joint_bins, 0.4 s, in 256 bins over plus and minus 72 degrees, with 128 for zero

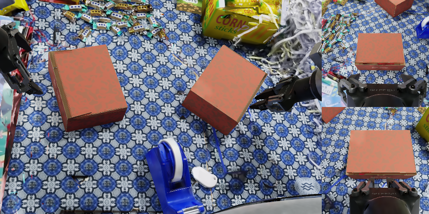R joints -127 -38 44 104 84 -10 -10, 436 -283 68, 27 33 -90, 77 -64 0, 30. L joints -43 -29 110 -94 -57 13 41, 467 220 132, 11 -51 -85, -98 -21 0, 101. Camera 7 217 855, 45 -28 -85, -13 -96 25

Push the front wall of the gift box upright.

136 134 123 131 124 128 126 113 128 128 128 128 128 128 128 255
